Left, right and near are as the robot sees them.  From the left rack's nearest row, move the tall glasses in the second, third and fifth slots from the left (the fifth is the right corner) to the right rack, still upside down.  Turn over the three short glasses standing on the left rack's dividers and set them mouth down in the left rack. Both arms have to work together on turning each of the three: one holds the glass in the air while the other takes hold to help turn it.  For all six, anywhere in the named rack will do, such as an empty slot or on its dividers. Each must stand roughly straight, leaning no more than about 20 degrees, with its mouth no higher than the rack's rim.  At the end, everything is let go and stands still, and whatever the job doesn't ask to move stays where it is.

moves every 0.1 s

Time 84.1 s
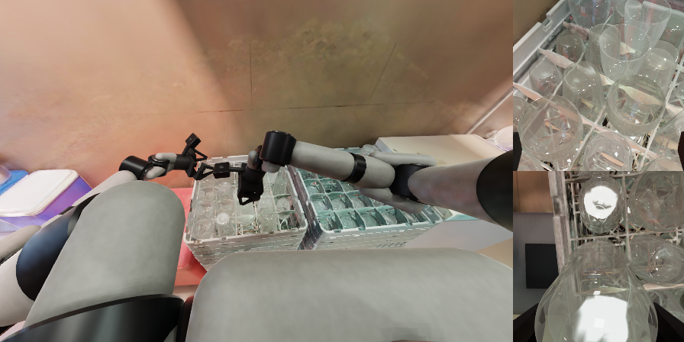C545 R486609329465594498496500600059e578562301 L452613371570553548557499418089e411568260

R523481509500504499490
R533494510500506499490
R541500512500508499490
R529500507499505499490e522487491
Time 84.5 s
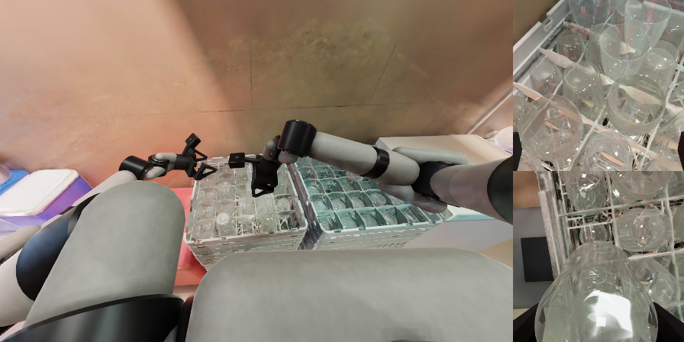C545 R496606333465594501503500600059e585559299 L452613371570553548557499418089e411568260

R527500507499504500490e521484491
R532497513502505500490
R541497517502508499490
R530499511501506498490
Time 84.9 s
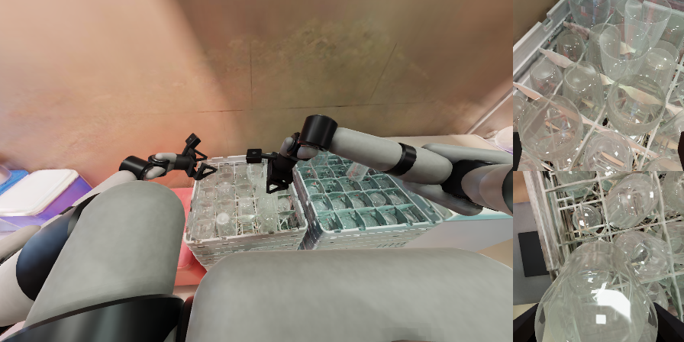C545 R509606337466594503510501599059e595554294 L452613371570553548557499418089e411568260

R527500507500505499490
R530499508500505500490
R539499512500507500490e523479483
R530501507500505499490e516479488
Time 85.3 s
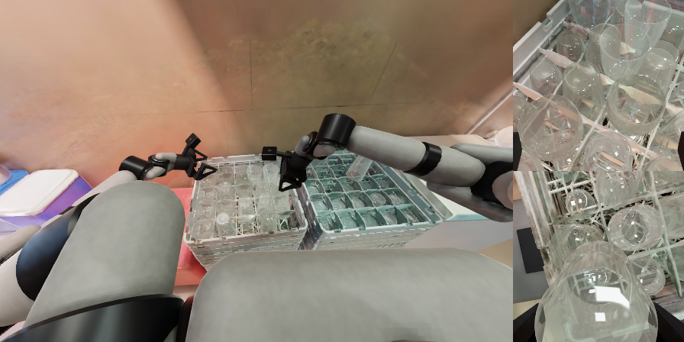C545 R520607339465594503516502599059e601551289 L452613371570553548557499418089e411568260

R530498510501505499490
R533497513502505499490
R541498514501507499490
R529500507499505499490
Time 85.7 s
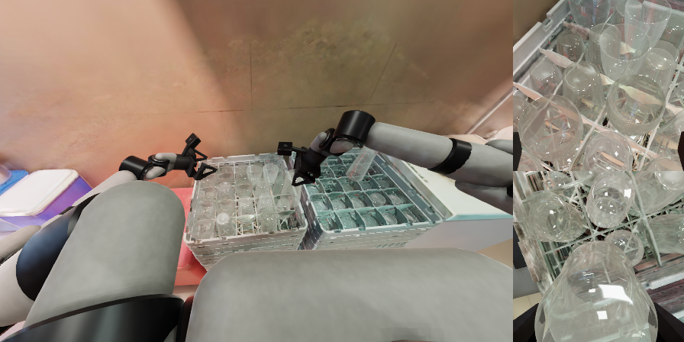C545 R530606344466594508522499598059e606546284 L452613371570553548557499418089e411568260

R528500506499505499490
R531499508499506500490
R540498511500507500490e511480485
R529499507500505499490e508482489
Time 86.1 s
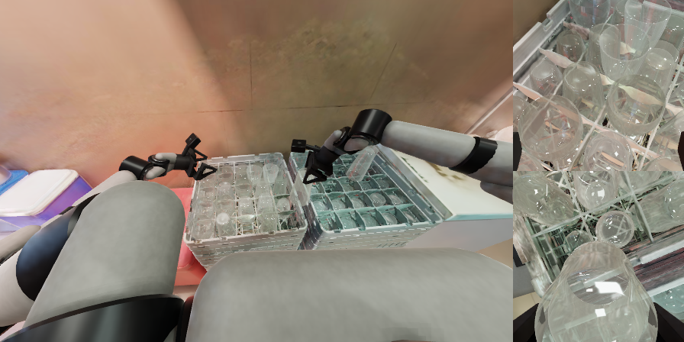C545 R543607347466594509529501596059e611542279 L452613371570553548557499418089e411568260

R530498509501505498490
R532497511501505499490
R540497512500507500490
R533498509500506499490
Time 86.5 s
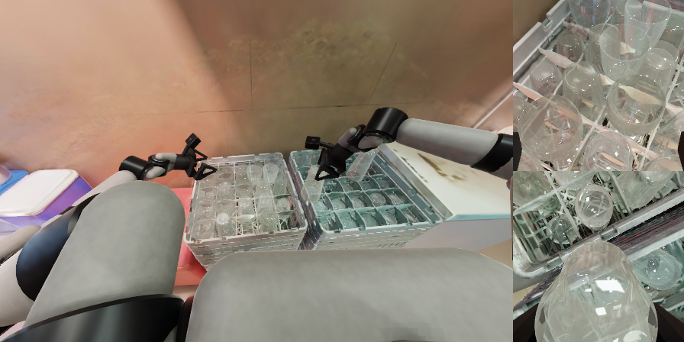C545 R555607352468594512536500593059e613538276 L452613371570553548557499418089e411569260

R528499506500505499490 L506501502499500501500
R529498508500505500490 L511504504499500502500
R537497511499506500490 L516505506499500502500
R532497508500506499490 L512503504
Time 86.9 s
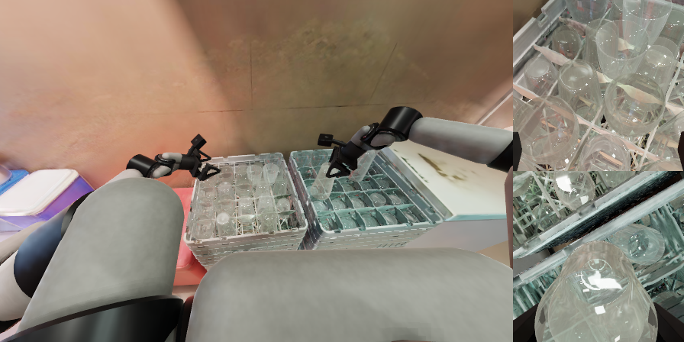C545 R566608355469594514542501591059e614536273 L456616372569555546556499417089e413569262

R529497507500505500490 L517504507499499502500
R530498509500505500490 L523509509498499504500
R539497512500507499490 L532509510498500503500
R529496508500505499490 L521504509
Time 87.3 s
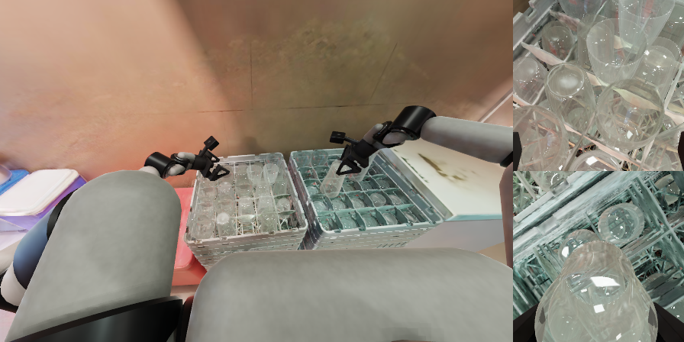C545 R577609359469594515548501588059e615535272 L465620375566560545557499418089e416572267

R528496507500505500490 L520504510499500502500
R532497509500505500490 L524509511498499504500
R540497512501507499490 L533510511498500504500
R530497508501505499490 L525504508
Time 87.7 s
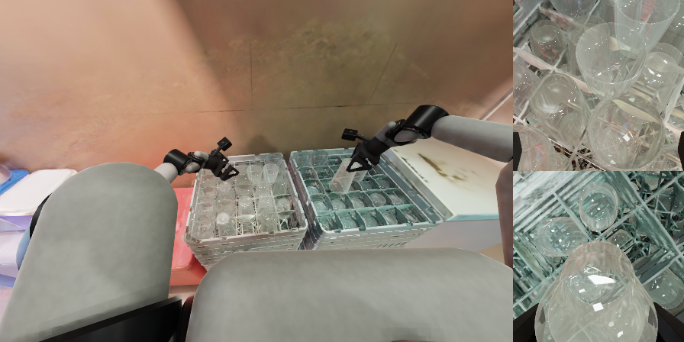C545 R588609363470594518554501584059e616535271 L474624378563565542557499418089e421575273

R523503505 L521503510499500502500
R521508505500502500490 L519506510499499503500
R523509506500503499490 L524506508499500502500
R516507505 L521504506499500502500
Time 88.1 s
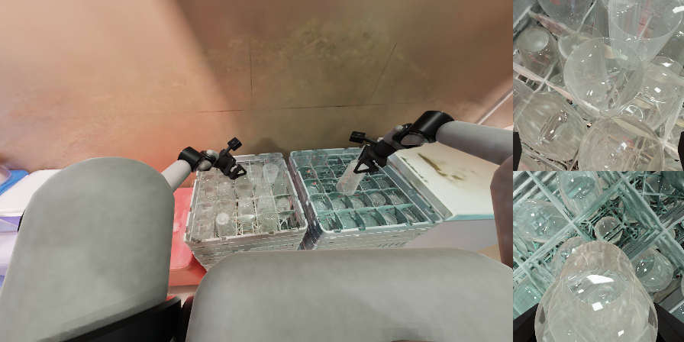C545 R597613364471594518556501583059e616537272 L481628381561568541557499418089e426577278

R510502505 L513502506
R507501505 L511500506
R507502504 L509501504500500501500
R507503503 L509502502
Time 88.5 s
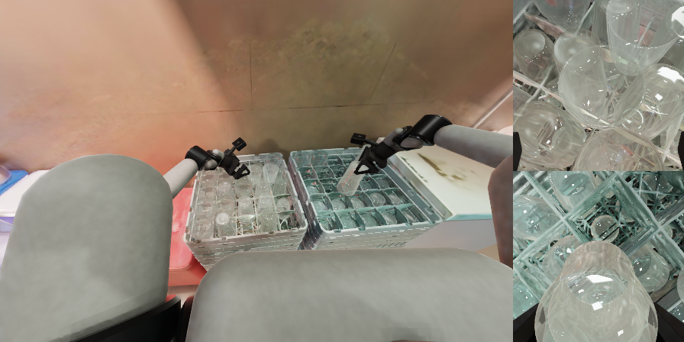C545 R598616365471594518555501583059e615539272 L484629382559569541557499418089e429577280

R506502502 L508501503499500501500
R505501503 L507500504
R506501503 L508500503
R506500503 L508500502
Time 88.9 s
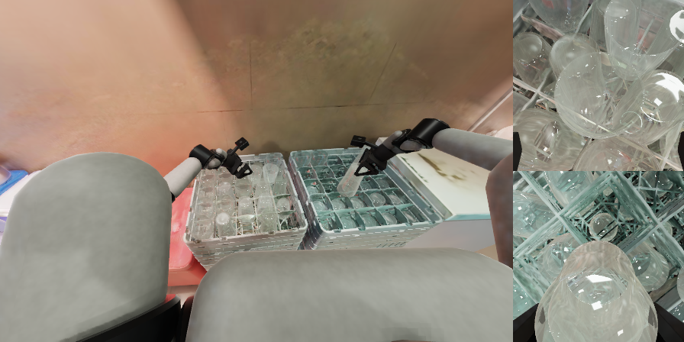C545 R600619366471594518556501583059e615541273 L486629383559570540557499418089e430578282

R504498502 L505501501
R503496502 L503500501
R503494503 L502499501
R503494503 L502499501
R503495502 L502499501
R503494502 L502499501
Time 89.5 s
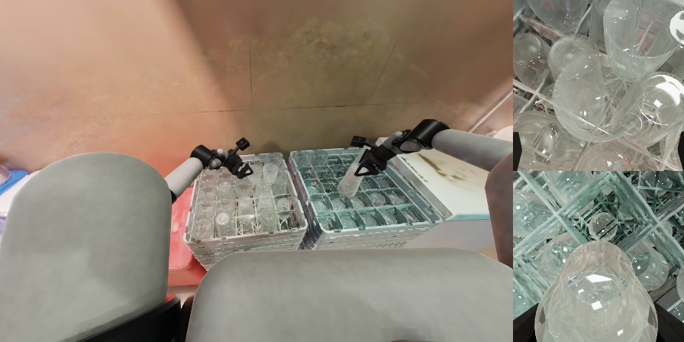C545 R600619366471594518556501583059e615541273 L487630383559570540557499418089e431578282

R502495502 L502499500
R501497501
R501497501
R501497501
R501497501
R501498500
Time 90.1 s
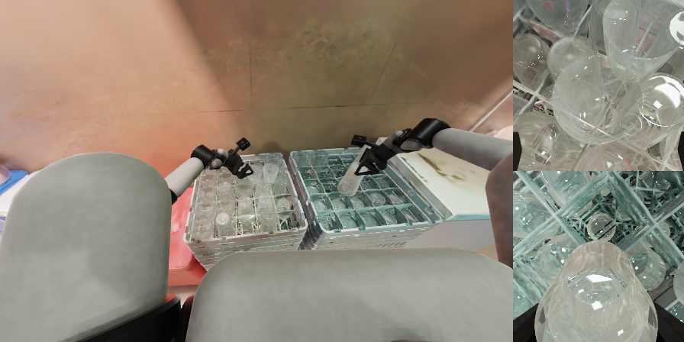C545 R600618366471594519556501583059e615541273 L487630383559570540557499418089e431578282

hold
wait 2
R500504500500501500490 L505506503500500501500
R500509501 L510514507
R501512500 L515519509
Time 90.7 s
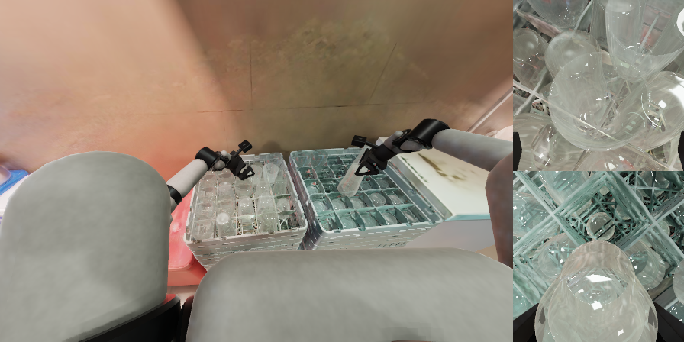C545 R601619366471594519556501583059e615542273 L489635385557572540558500418089e434579284

R500512500 L515516509
R500508501 L512511508
R500503502 L509508507
R500501502 L507508506
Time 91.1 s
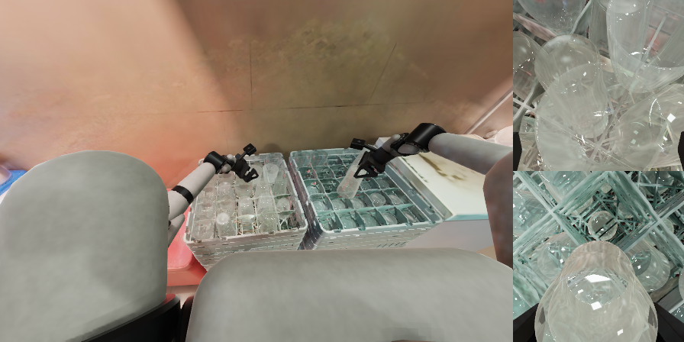C545 R601622366471594518556502583059e614543274 L493641388557571540558500418089e440581286

L506508504
L505505502
L504503502
L504504502
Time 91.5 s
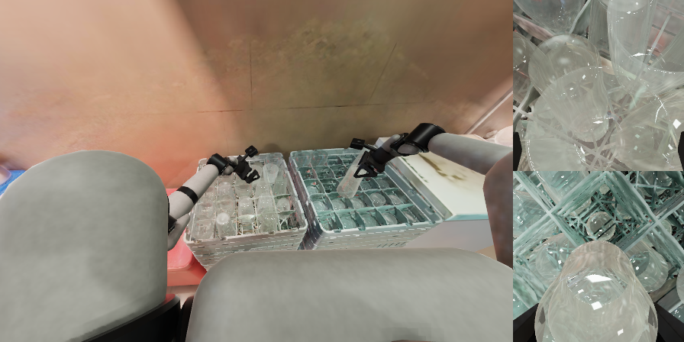C545 R601622367471594519556501583059e614543274 L494643389558571540558500418089e442582288

L504504502
L503504502
L503503502
R500500500500501500524 L501501502500500500460
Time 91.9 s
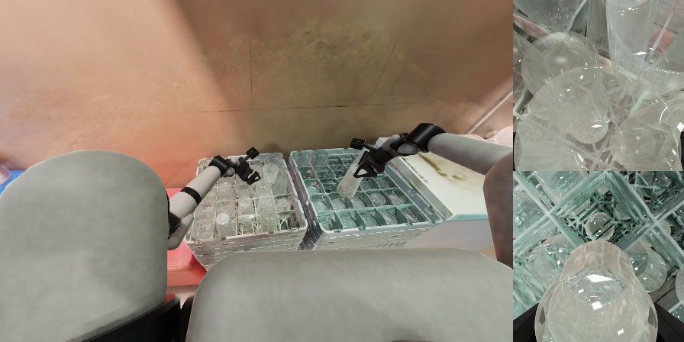C545 R601622367471594519556500583059e614543274 L496646389557571540558500418082e444583288

R500500499500501500524 L501498502500500500460
R499500499499500500521 L500497501500500500460
R500500498 L500497501500500500460
R499500498 L500497501500501500460
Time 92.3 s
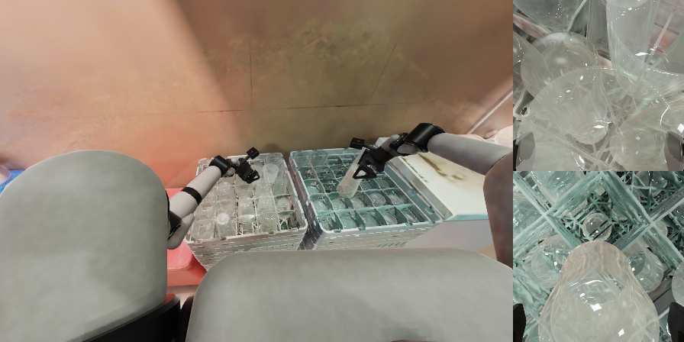C545 R601622368472594520557499582081e614544274 L496646389557572540558500418074e445583289

R499500498 L500497501500501500460
R499500498 L500497501
L500498501
L500497501
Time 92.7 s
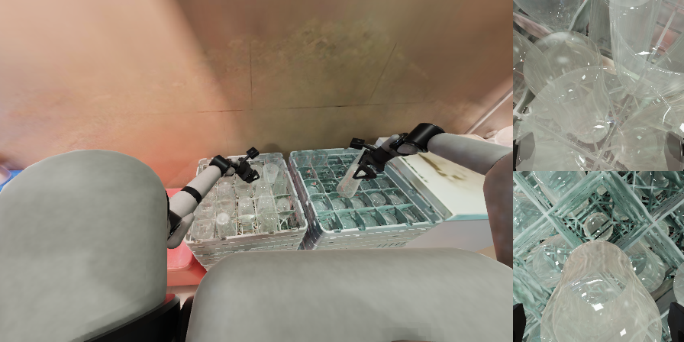C545 R601622367471594520557500583081e614544274 L495646389557572540558500418074e445583289

L501498500
L501498500
hold
L501498500
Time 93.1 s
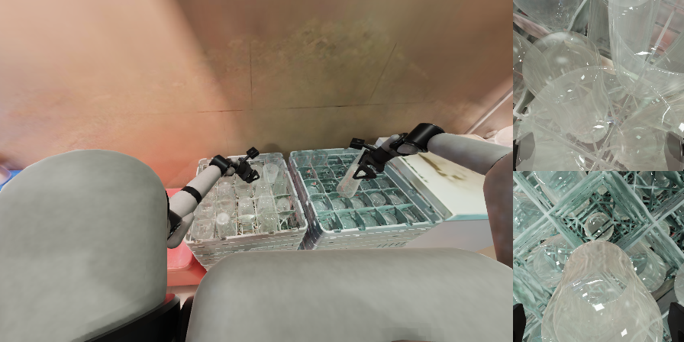C545 R601622367471594519557500583081e615543274 L496646389557572540557500418074e444582289

L501498500
hold
R503487498 L499487500
R506476496 L499476500
R505463492502499503500 L498461501
R502457488503498505500 L495455501
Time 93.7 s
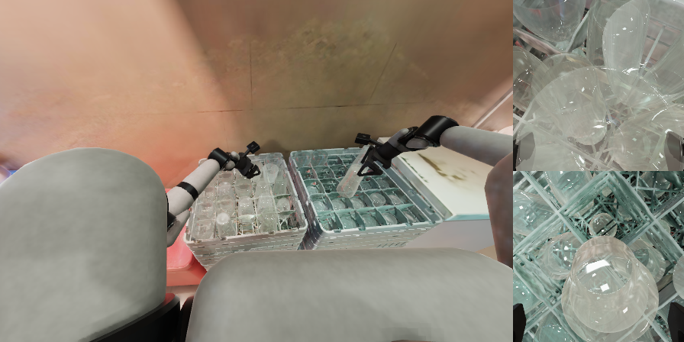C545 R602614364468593519556502583081e616538271 L496636389557572539557500418074e441580289

R492469486505496508500 L494456498501500499490
R484481487507495511500 L494460496501500498490
R485493490505496509500 L493473495500500498490
R483496487505496510500 L491477486502503493490
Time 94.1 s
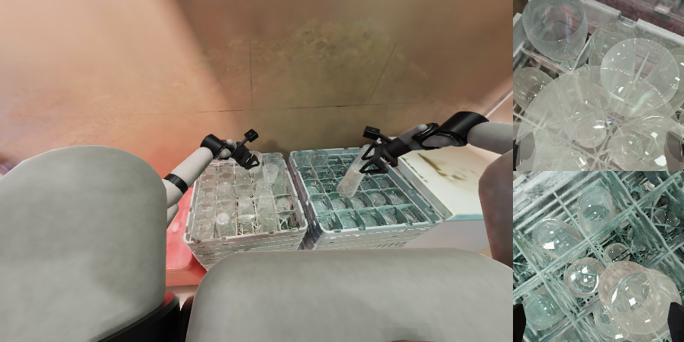C545 R595606360454586523549503587081e618530265 L495621388561568540555500417074e435577287

R476493485507494513500 L490477476504506488490
R485495488504496509500 L489488481503504492490
R487495489504497509500 L489498478501503492490
R477491487507495513500 L493489472504506486490
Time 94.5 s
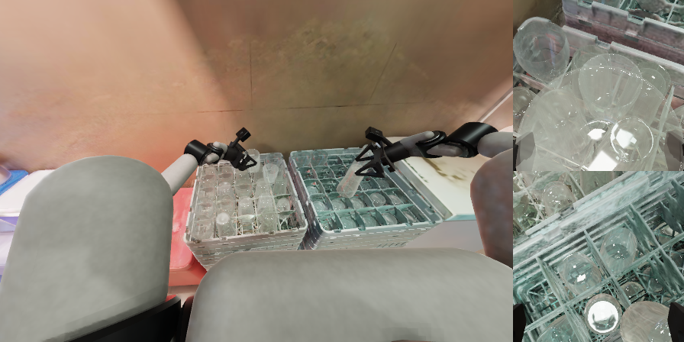C545 R586603355438575524541504591081e618527261 L493614380573555540549497413074e428578278

R473492482507493515500 L490484468505508485490
R473492482507493515500 L486489468504507486490
R472491484507494515500 L490488467505507485490
R471491484506494516500 L492487467505508485490
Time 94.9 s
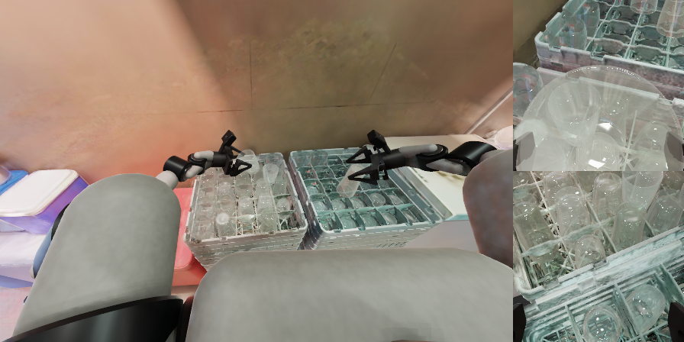C545 R576600349423559524531502595081e619526259 L489608370586537536540497408074e422581266

R470493486505493517500 L491488467504508485490
R469494487504493517500 L491487467504508485490
R465495491504493518500 L494487469504507484490
R464497492503493518500 L497487471504507484490
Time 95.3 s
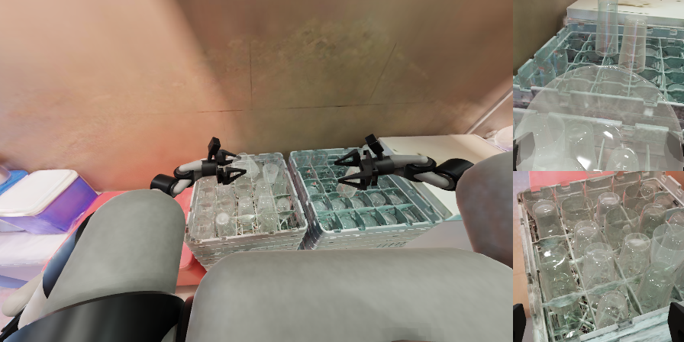C545 R562597344408536517519501598081e619533261 L486601357596511527528498404074e420584255

R464498495502494519500 L499488474504506483490
R465498497501494519500 L501487476504505483490
R464498499501494519500 L503488480503504482490
R463497501502494519500 L505488483503503481490
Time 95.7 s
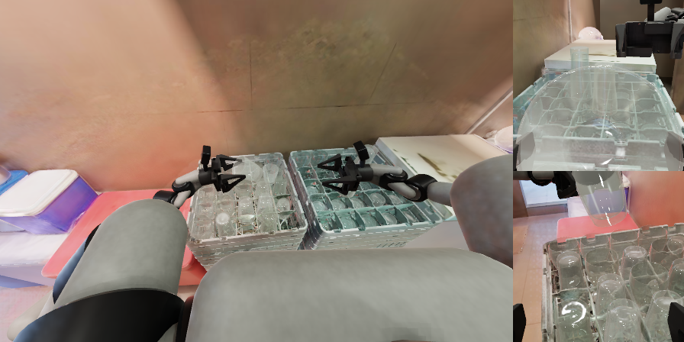C545 R549597342401514509510504599081e618545264 L487597348598490520520500402074e422588250

R463496501502494519500 L508489486502502481490e521521490
R463497501502493519500 L511491487502503481490
R464497501502493520500 L512491488502503480490
R467496502501495518500 L510492490501502481490
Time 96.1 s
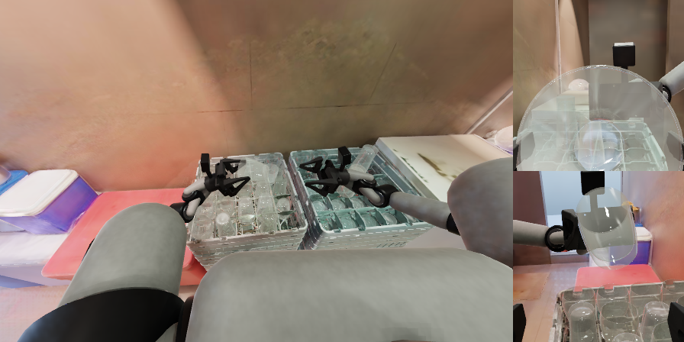C545 R535597341401489499498503600081e612563268 L491593343593466514516501401074e430596248

R478496501501497512500 L506493493501500487490
R483496501501498510500e486524502 L505494494500500490490
R486496503501498510500 L504494495500501490490
R484498501500497509500 L504494495501501490490
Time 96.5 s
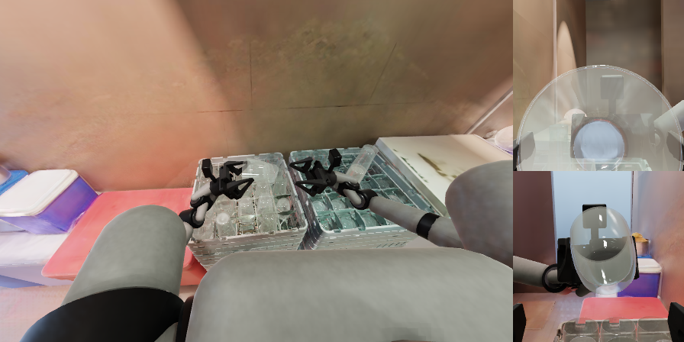C545 R527596342404474494494500600081e606574270 L494591340587452513514500401074e436600246

R486498500500498508500 L503496496500501492490
R491497501500499506500 L502496497500501493490
R493498500500499505500 L502497497500500494490
R494498501500499505500 L502496497500500494490
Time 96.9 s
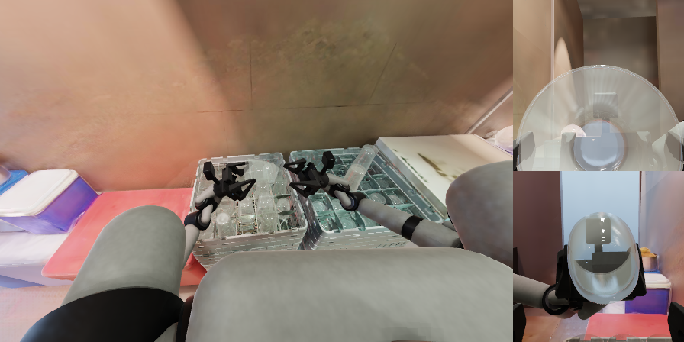C545 R522597341406466490489500599081e602580271 L496590339583445511513501401074e439602246

R493498501500499505500 L501496497499500495490
R493498501500499505500 L501497497499501495490
R494497501500500504500 L500497498500500495490
R498497501 L501497498500500496490
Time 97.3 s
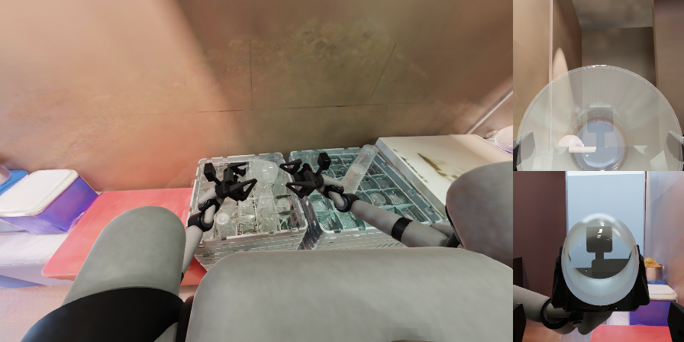C545 R519597341408462488487499599081e599582272 L497589338580441510513501401074e441603246

R500497501 L499498499
R501498502
R501498502
R501497502
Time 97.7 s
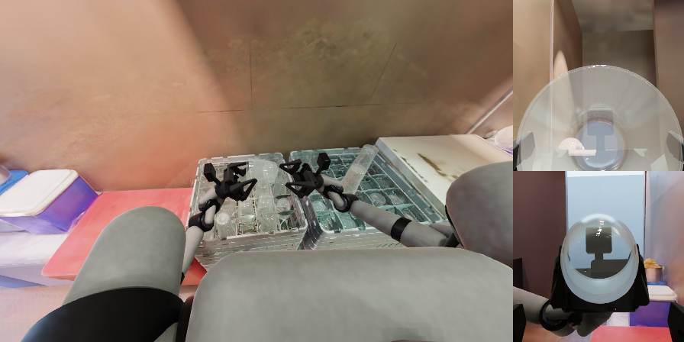C545 R519597341408462488487499599081e599583272 L496589338579440510513501401074e441604246

R502498501
R501498501
hold
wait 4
R492495499
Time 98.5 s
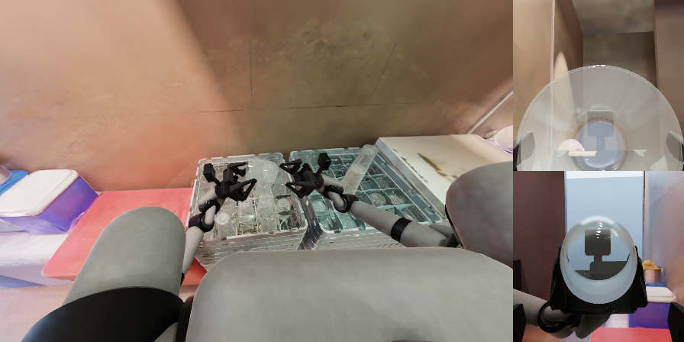C545 R519596341409461489488499599081e598583272 L496589338579440510513501401074e441604246

R483491498
R478489497500499499500
R479491496
R484491499
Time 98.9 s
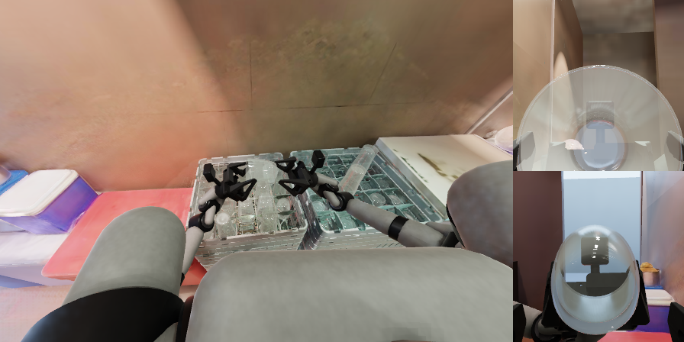C545 R513593341409461490489499599081e598582273 L496589338579440510513501401074e441604246

R487494498
R488496498
R489496498
R490496498500498499500
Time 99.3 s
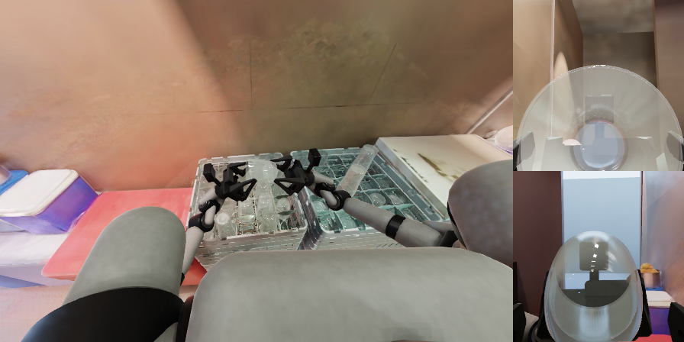C545 R510592341409461490489500599081e598583273 L496589338579440510513501401074e441604246

R490496498
R490496498
R491496497
R493498498500499499460
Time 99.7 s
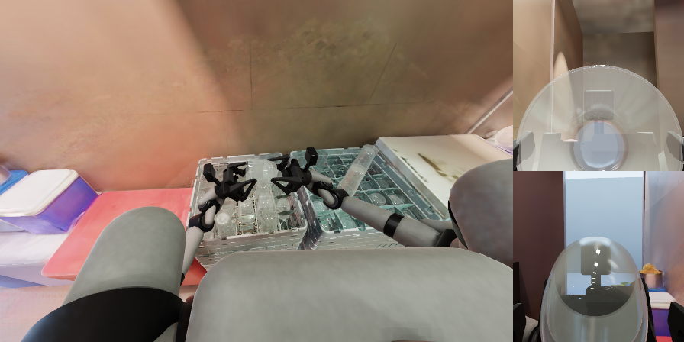C545 R507590340409461489488499599081e597582274 L496589338579440510513501401074e441604246

R496499499500499499460
R497499499500499499460
R497499499500500499460
R497499499500500499460
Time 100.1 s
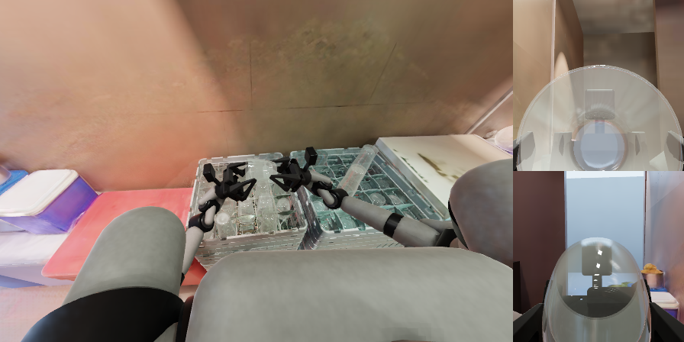C545 R507590340409461488488499599057e597582274 L496589338579439510513500401074e441604246

R497500499499500499460
R498499500
hold
hold
hold
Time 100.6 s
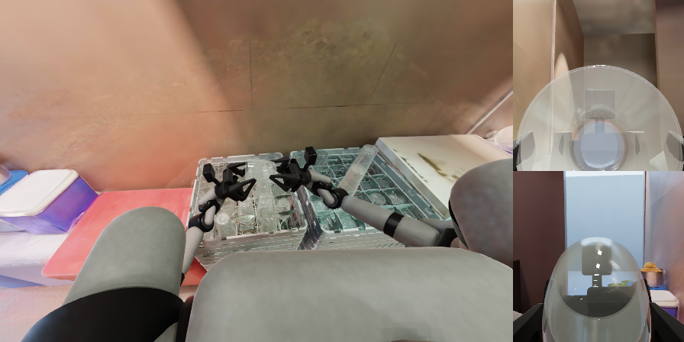C545 R507590340408462489488500599057e597582274 L496589338579439511513500401074e441604246

L501500500500500501518
L501499500500500501518
L502499500500500501516
R501497499
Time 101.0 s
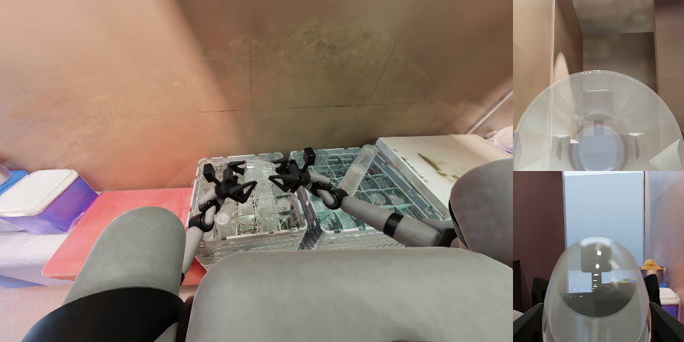C545 R506591340408462489488501599057e597582274 L496589338579439510513500401089e441604245

R501497500
R501498499
hold
R512500501 L488500499
R522502502 L476501498
R519506502502500492490 L468505502498499504500
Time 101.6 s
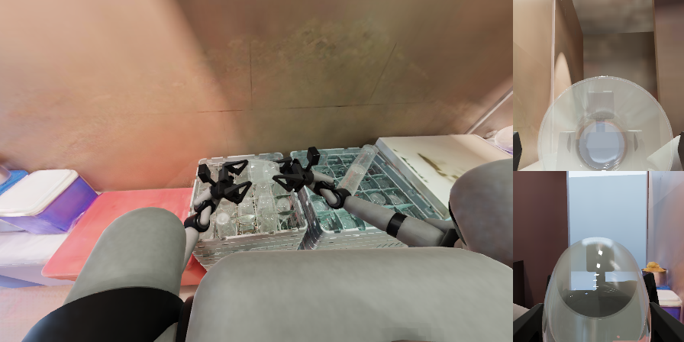C545 R510591340408463488487500599057e599580274 L491589338580440511514501401089e439602245

R507510499502500485490 L469508507496498508500
R497509498502500482490 L474510513495496513500
R492507497502501482490 L478512518493494516500
R490508497503501481490 L481514520492493518500
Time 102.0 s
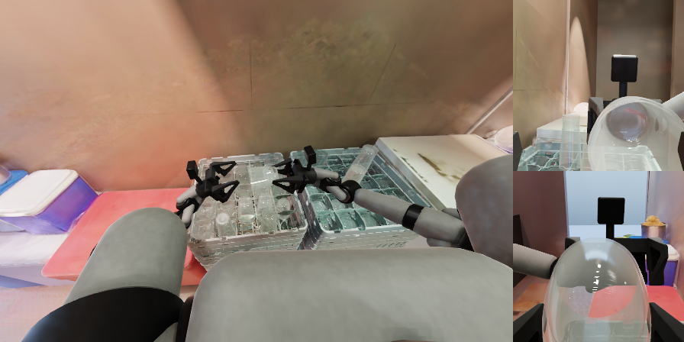C545 R508596338402487487487500599057e604573275 L481595343588457520520495402089e431597244

R491509497503500481490 L481512520493493518500
R492508498503500481490 L482510520494493518500
R492507498503501481490 L481510520494493518500
R492507498503501481490 L480510520494494518500
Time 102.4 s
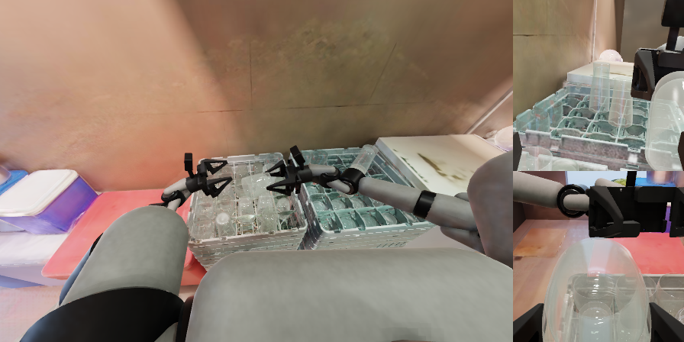C545 R504600336402515487487500599057e606564277 L474600350593482532531492405089e423590246

R492507498503501481490 L481510520494494518500
R491507498503500481490 L480509520494493519500
R491507498503500481490e498487508 L480509520494493519500
R491507499503501482490e497489509 L480509520494493518500
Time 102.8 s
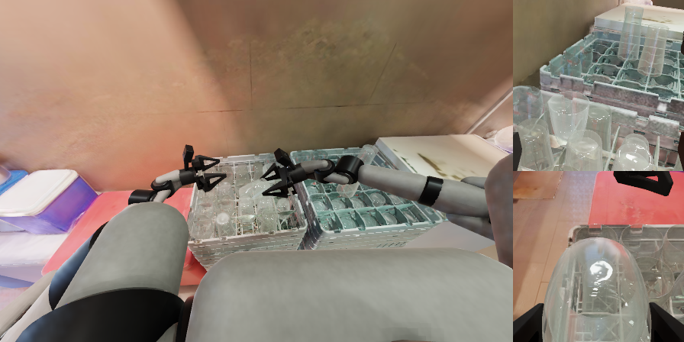C545 R501605334409539487487501599057e607558280 L467605357592506539540492409089e418584248

R489506497503500483490 L480509521494493518500
R488505497503500482490 L479508521494494518500
R488504499504500482490 L479506521495494518500
R487503499504499482490 L480508520494493518500
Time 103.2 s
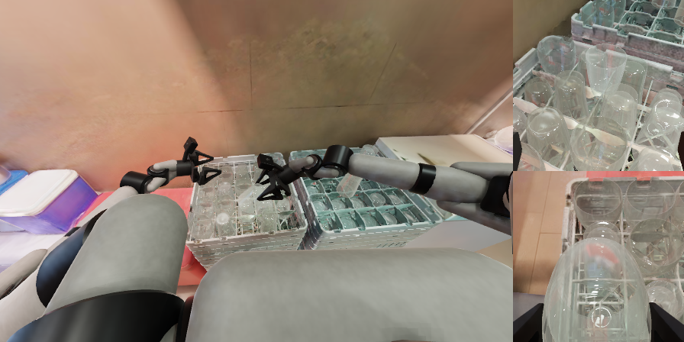C545 R497610332425565489488502599057e603553286 L459609366582535546550495414089e413576254

R487504499503499482490 L478510520494493518500
R486504498504500483490 L482506517496494514500
R487504499504500483490 L484502515497495511500
R487505498504499482490 L491501508498497506500
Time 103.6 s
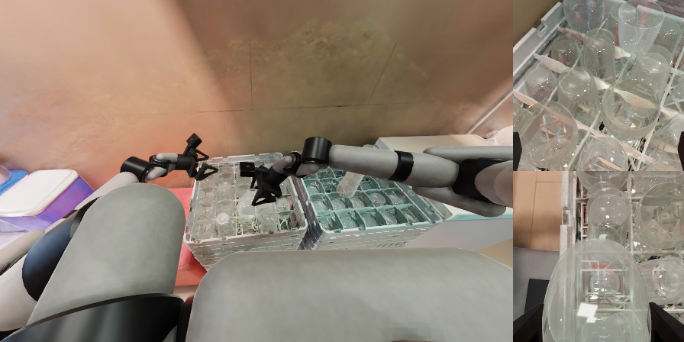C545 R494614330441581491488503599057e596551293 L454613371571552547556499417089e412571259

R487504499504499482490 L494499504
R487506500504499482490 L497500501
R487509500504500482490 L497500501
R489519500504500487490 L497500501
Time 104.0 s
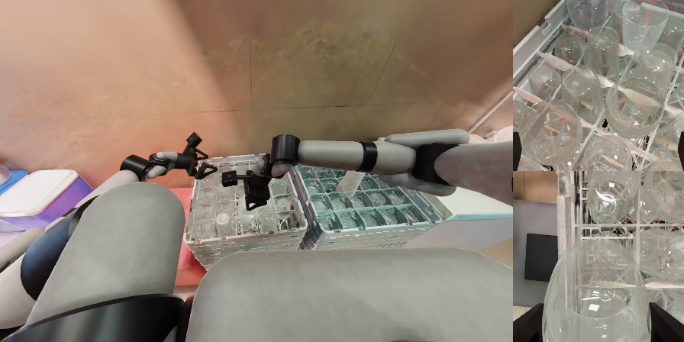C545 R489619328467594494488502599057e581550303 L453612372570553548556500417089e412571260

R490528500503499491490 L497499501
R496527500501500494490 L497500501
R499526501501501497490 L498500500
R498522502
